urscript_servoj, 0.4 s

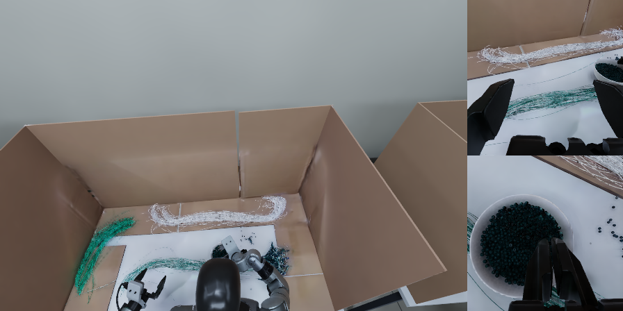R joints -46 -19 27 -18 85 73 -58, 276 0 67, 55 33 -77, 51 -86 0, 2. L joints 11 19 78 -40 -23 49 -82, 156 288 179, 91 -33 -26, -33 -94 4, 82. Camera -67 -36 1089, 68 0 -73, -2 -100 -2
servoj([-0.8065, -0.3240, 0.4770, -0.3093, 1.4804, 1.2658, -1.0076]) # right
rq_move(248) # right
servoj([0.1965, 0.3253, 1.3568, -0.6941, -0.4021, 0.8586, -1.4284]) # left
rq_move(0) # left

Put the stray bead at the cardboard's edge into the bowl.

servoj([-0.7705, -0.3198, 0.5326, -0.3340, 1.4061, 1.2428, -0.9522]) # right
rq_move(208) # right
